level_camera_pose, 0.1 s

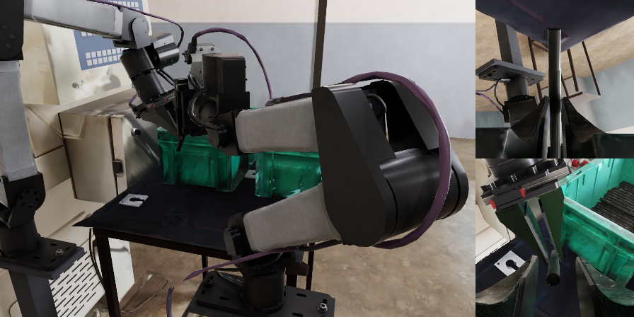R -100 189 698, -44 1 90, 90 1 44, 32. L -127 235 740, 41 90 -13, 74 -25 63, 10. Camera 424, 0 37 93, 100 1 0
R475547425456501590590501544032 L468559435541590487574475563010

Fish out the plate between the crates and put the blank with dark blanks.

R475549424456501590590501544032 L468559435541590487574475563000
